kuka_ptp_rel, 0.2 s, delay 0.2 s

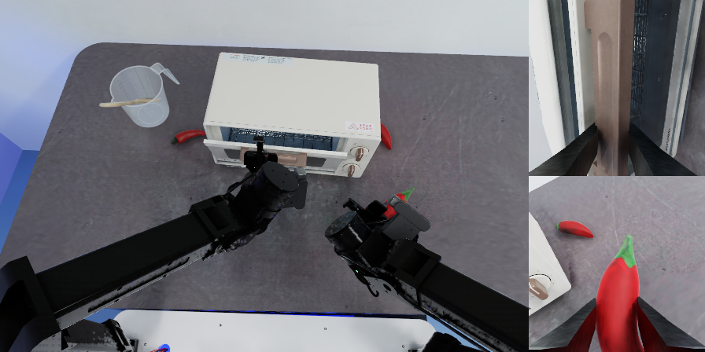R joints 46 72 41 -37 57 77, 273 -228 135, 73 -42 -54, -59 -78 -20, 30. L joints -52 93 65 -9 -38 63, 364 28 177, 86 -8 -51, -51 4 -86, 24. Camera 38 7 774, 43 3 -90, 3 -100 -1

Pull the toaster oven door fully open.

R: GRIP(23.6)
L: PTP_REL {A1 -2.87, A2 2.67, A3 -7.50, A4 18.66, A5 -4.65, A6 6.13}
L: GRIP(21.8)
